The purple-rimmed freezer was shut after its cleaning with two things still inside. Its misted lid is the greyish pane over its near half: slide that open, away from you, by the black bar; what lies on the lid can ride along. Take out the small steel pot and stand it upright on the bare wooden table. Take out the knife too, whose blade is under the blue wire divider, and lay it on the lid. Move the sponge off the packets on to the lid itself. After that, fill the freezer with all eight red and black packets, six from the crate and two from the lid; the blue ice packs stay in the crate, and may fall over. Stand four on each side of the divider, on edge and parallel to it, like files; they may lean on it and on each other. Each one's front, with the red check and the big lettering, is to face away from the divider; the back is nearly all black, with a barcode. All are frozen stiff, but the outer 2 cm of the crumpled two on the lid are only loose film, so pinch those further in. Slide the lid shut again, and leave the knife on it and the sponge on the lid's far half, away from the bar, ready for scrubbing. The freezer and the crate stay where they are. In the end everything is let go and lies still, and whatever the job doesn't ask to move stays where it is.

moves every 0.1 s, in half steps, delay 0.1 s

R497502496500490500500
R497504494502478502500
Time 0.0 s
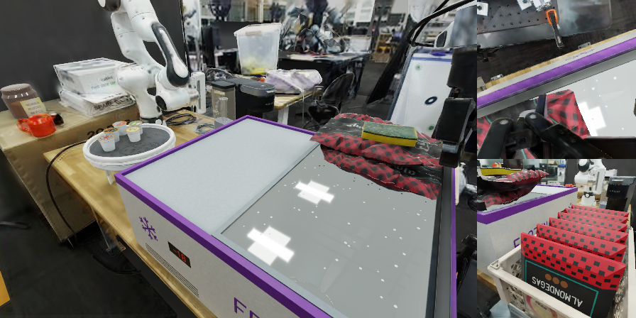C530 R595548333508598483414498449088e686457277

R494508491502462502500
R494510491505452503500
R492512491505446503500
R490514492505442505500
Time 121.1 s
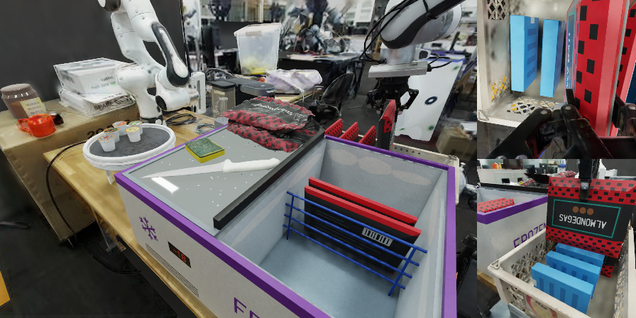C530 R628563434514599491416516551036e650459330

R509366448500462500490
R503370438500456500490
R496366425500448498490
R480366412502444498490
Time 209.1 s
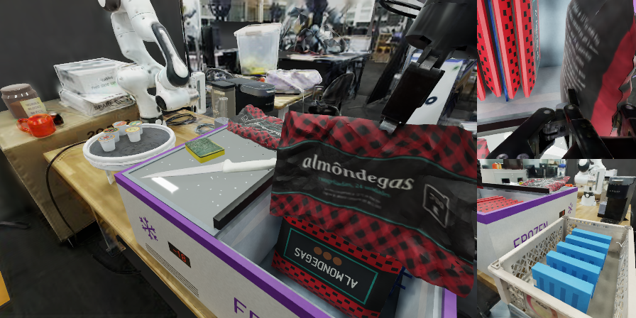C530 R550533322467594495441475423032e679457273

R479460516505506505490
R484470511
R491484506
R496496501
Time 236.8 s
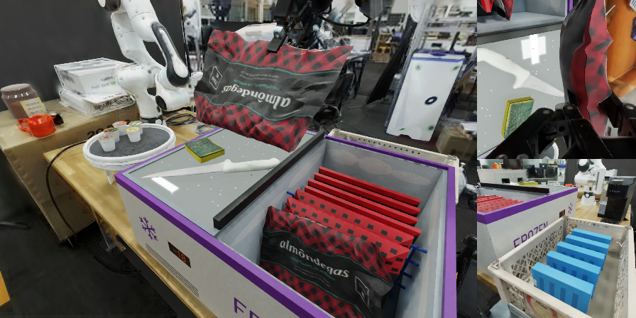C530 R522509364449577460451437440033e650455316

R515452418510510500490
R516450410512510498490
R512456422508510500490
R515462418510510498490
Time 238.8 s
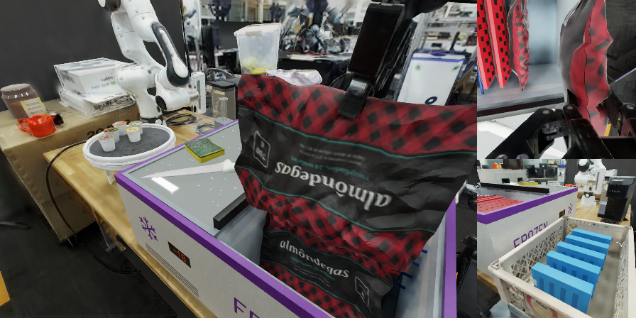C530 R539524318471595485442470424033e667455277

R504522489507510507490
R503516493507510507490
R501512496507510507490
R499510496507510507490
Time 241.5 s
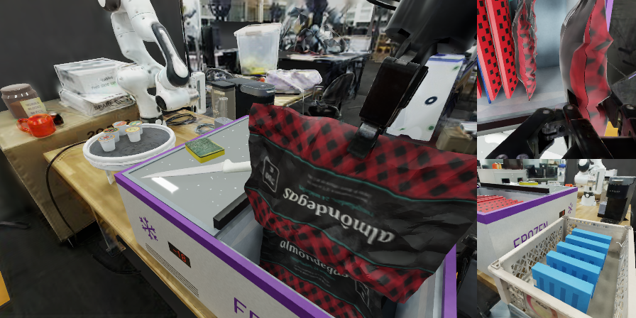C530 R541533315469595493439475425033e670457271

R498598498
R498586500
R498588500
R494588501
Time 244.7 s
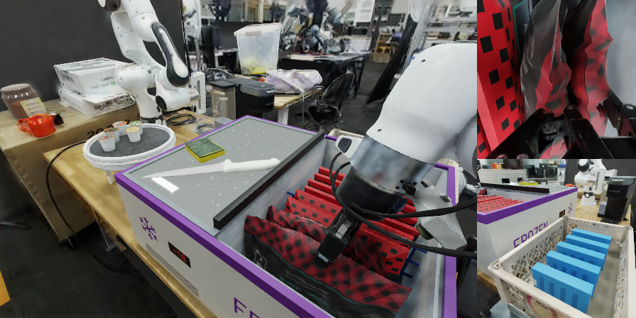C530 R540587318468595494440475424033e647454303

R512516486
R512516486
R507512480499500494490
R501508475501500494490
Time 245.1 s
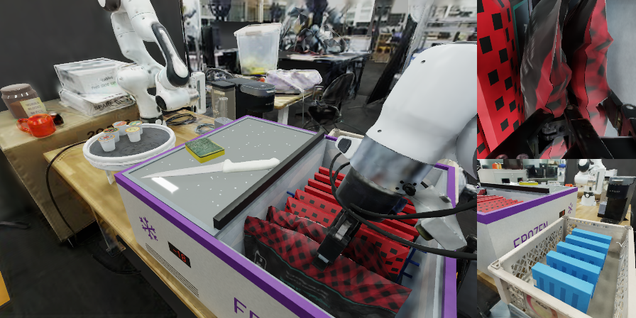C530 R540588318468595494440475424033e647454304

R501506473501500494490
R499508472499500494490
R497512472501500494490
R498518478499500494490
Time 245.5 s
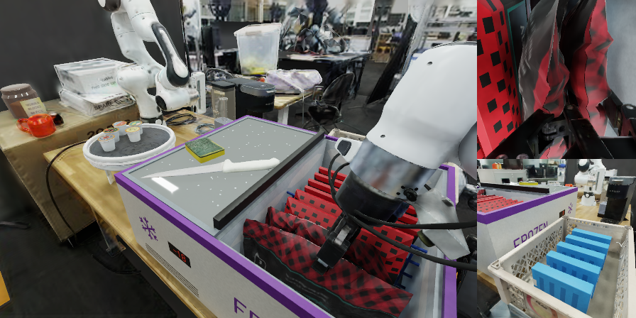C530 R539588316470595496439478424033e646454304

R501524482
R504524489495500495490
R508524490495500495490
R513524492495500495490
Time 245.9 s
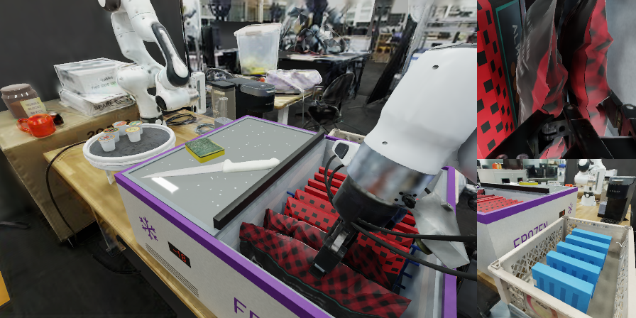C530 R537588314470595497439479423033e645455306

R513524492495500495490
R515524493495500495490
R515522493495500495490
R515522493495500495490
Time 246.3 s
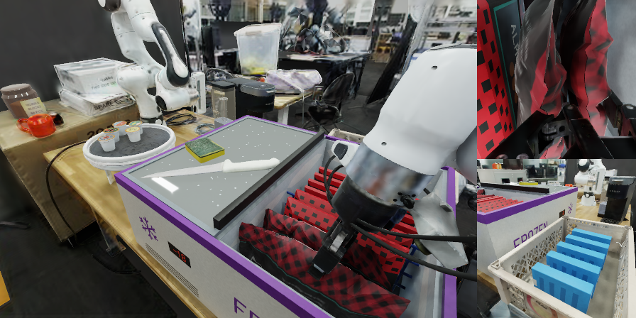C530 R537588314470595497439479424033e645455306

R515522493497498494490
R515522493497498494490
R518520497493500497490
R520516500492500500490
R523514504490498500490
R527512505490496502490
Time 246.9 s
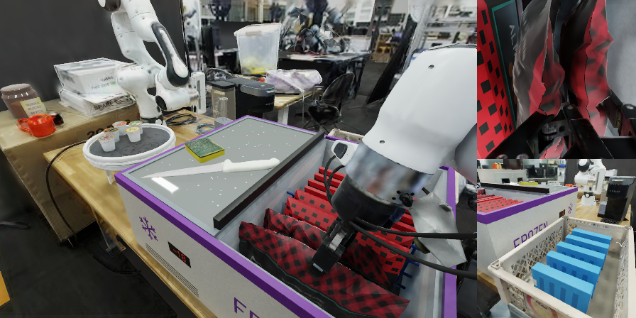C530 R537588314469595495438476425033e645455306

R530512507494496499490
R529514505
R525512503500496498514
R523510502502496498514
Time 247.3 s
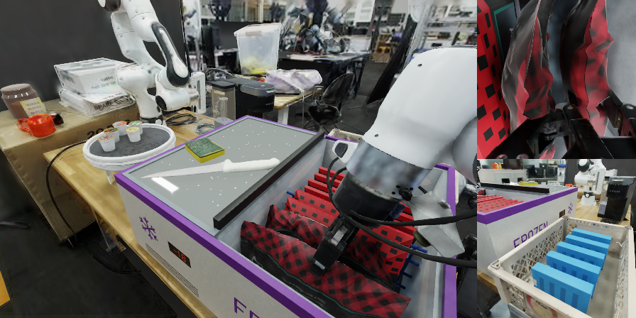C530 R538588314468594491439472426033e645455306

R520508508502496498514
R521508514504496497508
R526510522
R526510520
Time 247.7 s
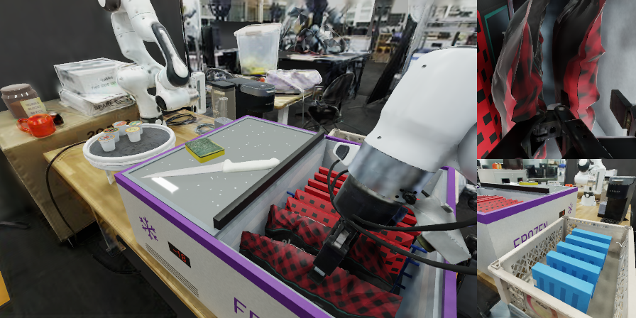C530 R537588313467594491440471426047e645455306

R526510520
R526510520
R526510520503498495500
R526510520503498495500
R526510520503498495500
R526510520503498495500
R526510520503496495500
R533490522503496495500
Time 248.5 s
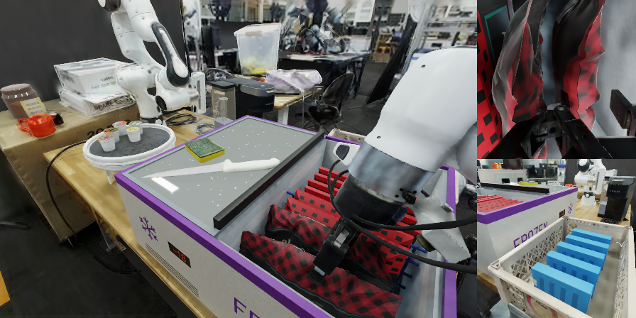C530 R537588313467594490439471426047e646455305

R539470523503496495500
R546450526505496495500
R547434522507496495500
R537406513507496497500
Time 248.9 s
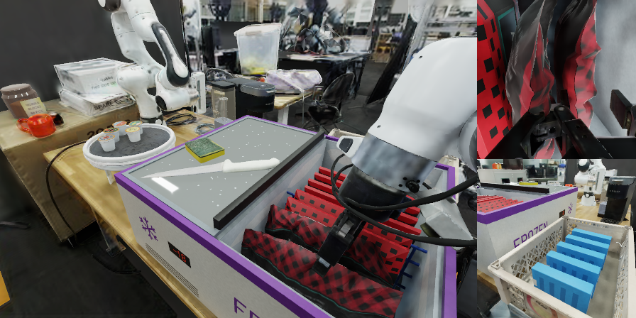C530 R541584316468594489439471427047e649454297

R525380503507494497500
R508382509507480497500
R495394517507464497500
R485426527507452495500
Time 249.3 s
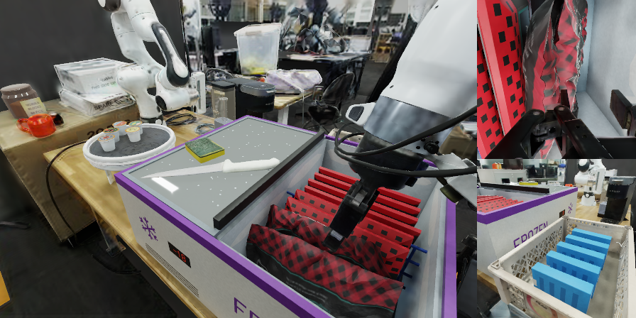C530 R542571318470595491442475422047e656454286

R478456535507446493500
R472476538507444493500
R469486538505442493500
R464488537503442493500
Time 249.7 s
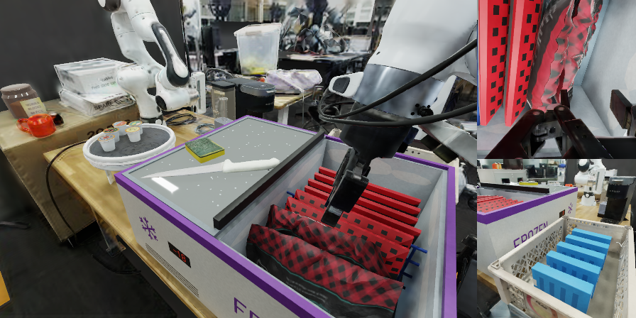C530 R540566325476597491462482409047e655454288

R462488538502440491500
R460488538502440491500
R460486538505440493500
R460486538505440493500
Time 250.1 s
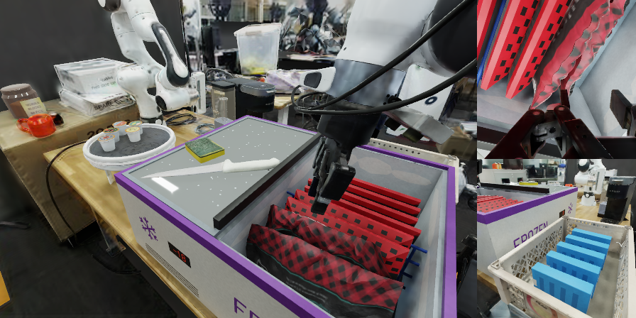C530 R536565331482598490488488401047e650453299

R462486538505442493500
R463486540505442493500
R463488541504442491500
R465488541504440491500
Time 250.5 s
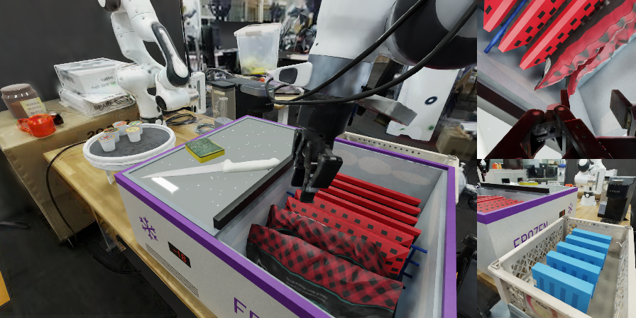C530 R531564337487599492515494401047e646455310

R463488541504440491500
R463488541506442491500
R463490541507442493500
R463490540507442493500
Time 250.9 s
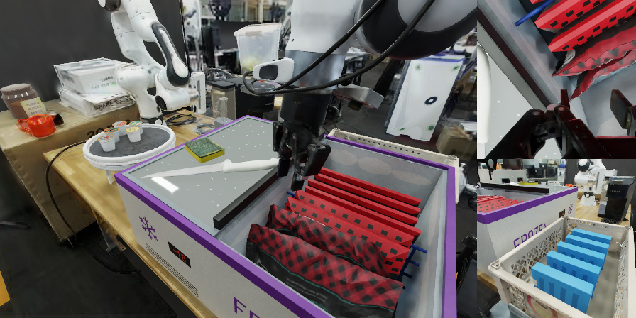C530 R527563344492599494540497409047e642458320

R463490540506442491500
R463490540508442490500
R463490541508442490500
R466512537508446490500
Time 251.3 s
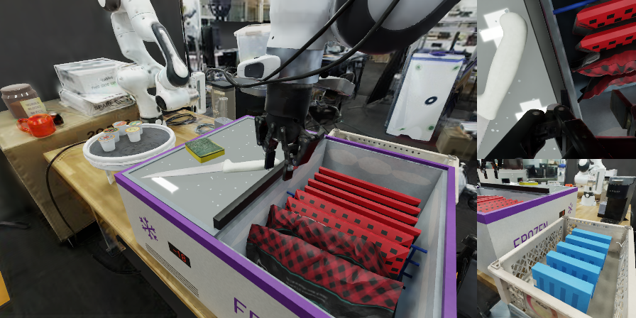C530 R522562351496600497563501423047e638462328

R471528530506456491500
R477534520505466493500
R486536511501478494500
R489530504501486496500
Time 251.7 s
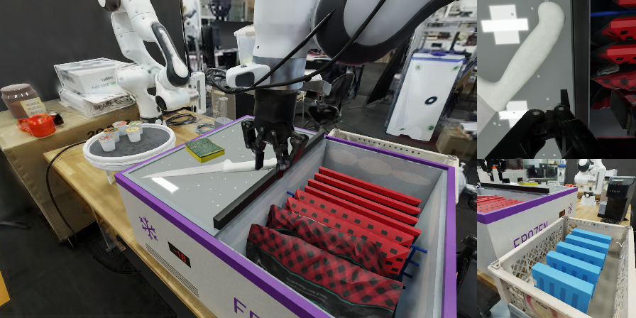C530 R520567355498600499575501434047e634466333

R491524504501490496500
R490520502504490497500
R490516502504492499500
R490516502504492499500
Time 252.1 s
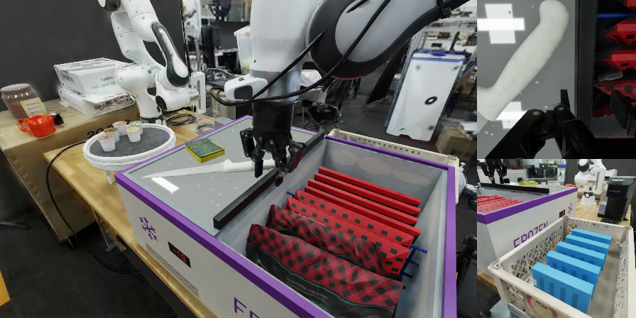C530 R520571355500600499576499435047e633468335

R490516502504494499500
R492518501504494499500
R492514501504494499500
R492510501504494499500
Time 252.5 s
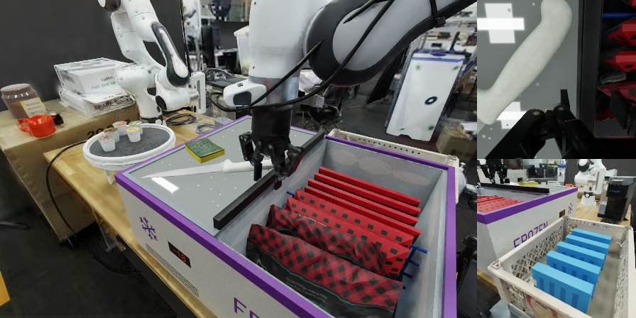C530 R519573355500600498577499436047e632469336

R492506501
R494502501
R494500501
R494500501504496499460
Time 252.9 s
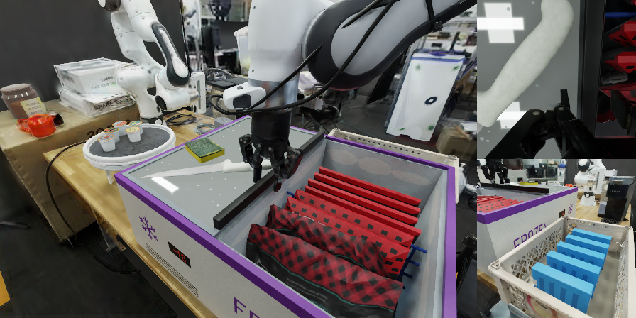C530 R519574355500600499577499436047e631469336

R494498501502496500460
R496498503502496500460
R500500500500498500466
R504500499500500500476
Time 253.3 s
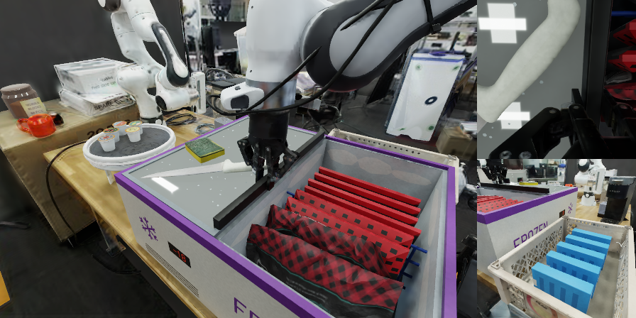C530 R518574355500600500578500438017e631469335

R500500502500500500483
R500500502500500500483
R500500502500500500483
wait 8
R525500483
R548500465
R550500464
R573500446
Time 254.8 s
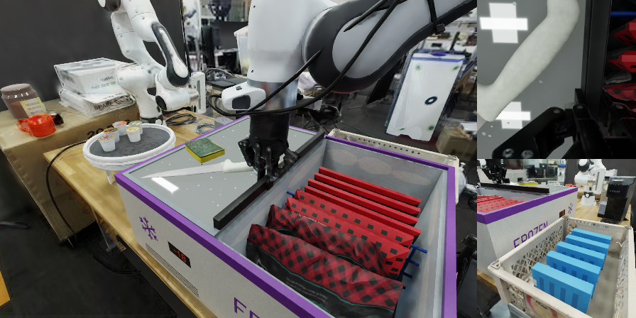C530 R519574354498600501578502438018e632468334

R594500427
R609500417499500494490
R619500409499500492490
R625500406500502492490
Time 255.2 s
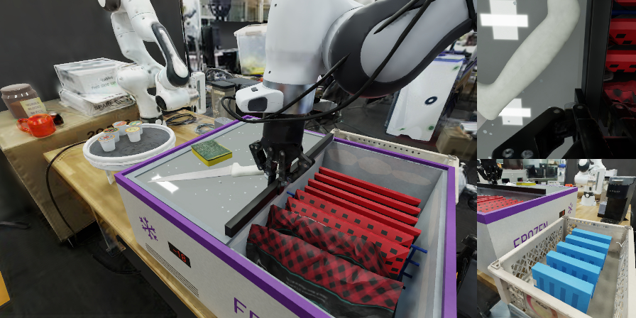C530 R526574348496600499579502438017e638462327

R623500406500502492490
R623500406502502491490
R621500408502502491490
R618498411505502493490
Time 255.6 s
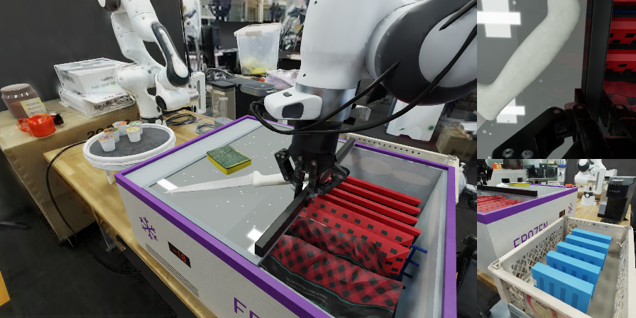C530 R539574338497600498579501438017e645456313

R616498411505502493490
R614498414505502493490
R611498416507502493490
R609498417507502493490
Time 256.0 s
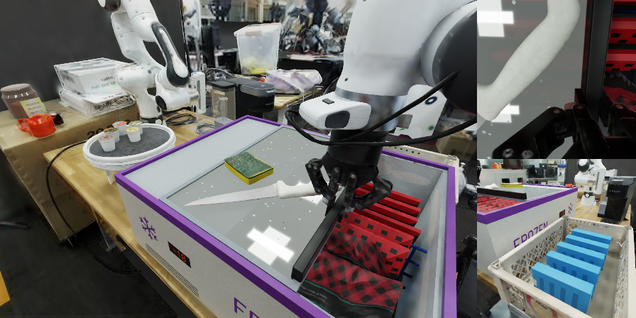C530 R551574329497600497579501438017e653453295

R609498417505502493490
R609498417505502493490
R609498417503502493490
R605498419503502493490
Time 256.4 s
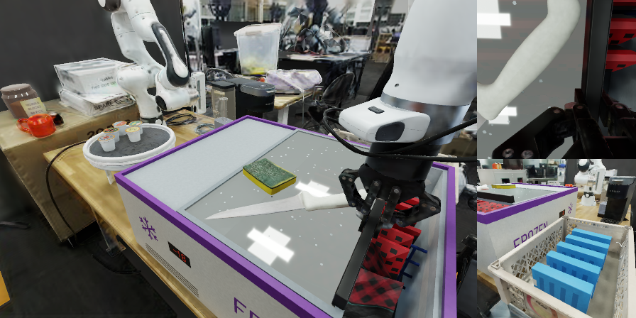C530 R562574320497600499579502438018e662455280

R594498427503502493490
R584498438501502494490
R573498446501502494490
R563498454499502494490
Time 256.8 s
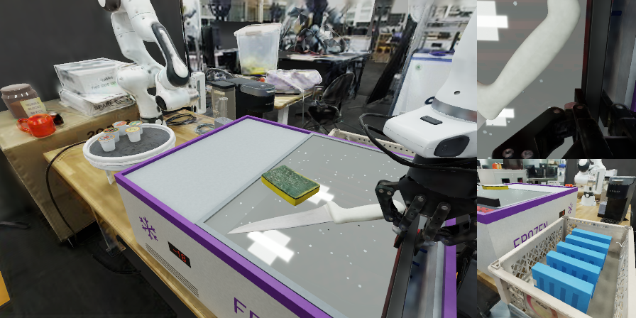C530 R571574312497600501579503438018e672457270

R550498462499502494490
R545498467499502494490
R543498470499502492490
R541498470497502493490
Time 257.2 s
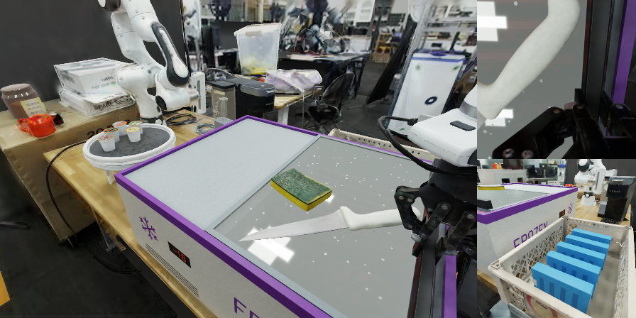C530 R575574310497600501579503438018e678459267

R541498470497502493490
R543498470497502493490
R543498470497502493490
R540498472497502493490
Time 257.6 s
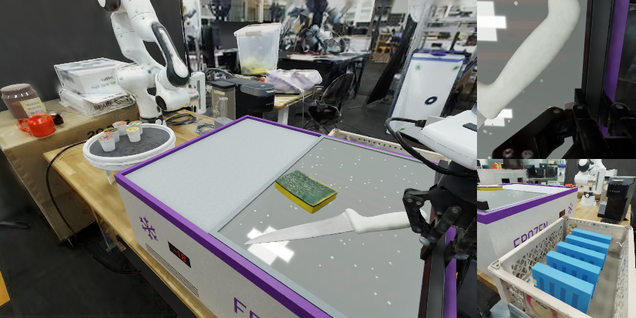C530 R577574308497600501579503438017e680460266

R534498475499502492490
R530498478499502492490
R529498480497502493490
R529498480497502493490
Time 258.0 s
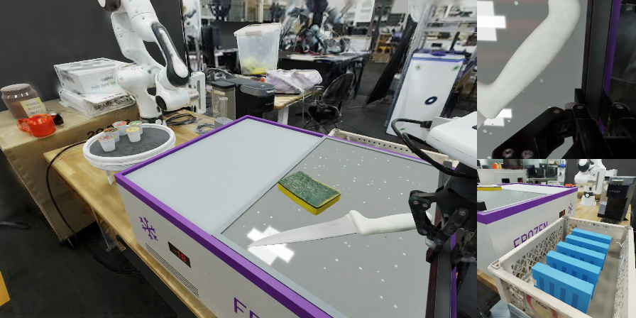C530 R578574307497600501579503439017e682461265

R529498480497502493490
R529498480497502493490
R529498480497502493490
R518498487497502493490
R507498493497502493490
R503498495497502493490
R498498498497502493490
R498498498497502493528
R498498498497502493528
R498498498497502493527
R504504499499502492518
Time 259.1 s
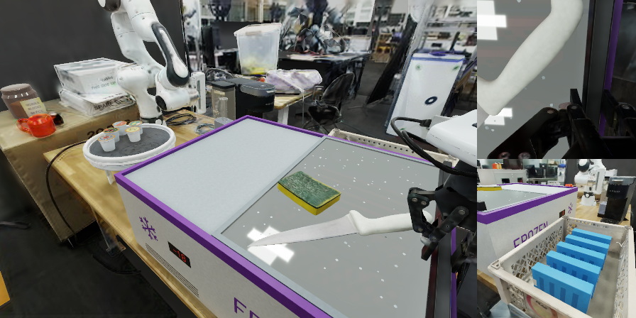C530 R577573307497600501579503439036e681461265

R506508501499502492509
R506510501501502494500
R504508501
R502504500
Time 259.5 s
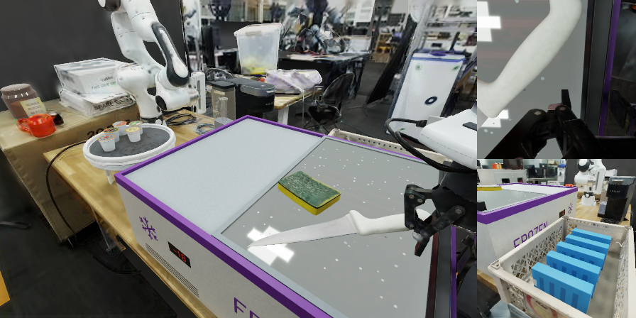C530 R577573307500600499578500438045e679460265

hold
hold
hold
hold
